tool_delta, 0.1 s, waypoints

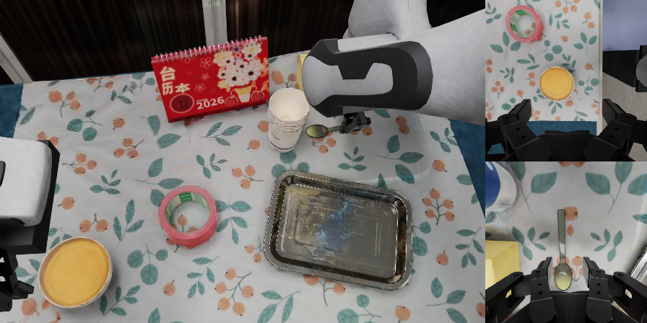R 193 721 444, 0 100 -1, 18 -1 -98, 38. L -236 477 124, 1 100 -1, 6 -1 -100, 85. Camera 785, 0 90 43, 100 0 0

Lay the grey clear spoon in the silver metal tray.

R500494514501501498501
